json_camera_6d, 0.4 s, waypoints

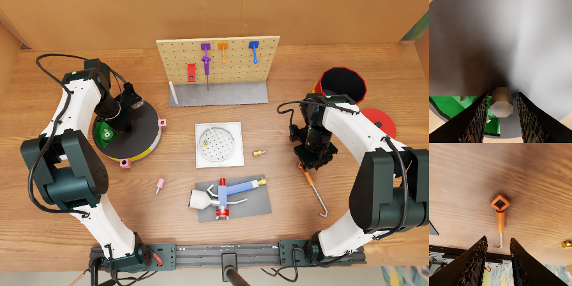R 295 73 752, 15 63 76, 93 -36 12, 31. L -295 -58 801, 2 34 94, 78 58 -23, 38. Camera 801, -1 -34 -94
{"right": {"position": [0.295, 0.073, 0.752], "rotation": [-0.348, -0.688, 0.637, 0.926, -0.360, 0.118], "gripper": 0.031}, "left": {"position": [-0.295, -0.058, 0.801], "rotation": [0.623, -0.740, 0.253, 0.782, 0.580, -0.227], "gripper": 0.038}}

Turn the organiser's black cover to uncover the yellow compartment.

{"right": {"position": [0.295, 0.073, 0.752], "rotation": [-0.349, -0.689, 0.635, 0.925, -0.361, 0.118], "gripper": 0.031}, "left": {"position": [-0.296, -0.058, 0.800], "rotation": [0.623, -0.741, 0.252, 0.782, 0.581, -0.228], "gripper": 0.000}}
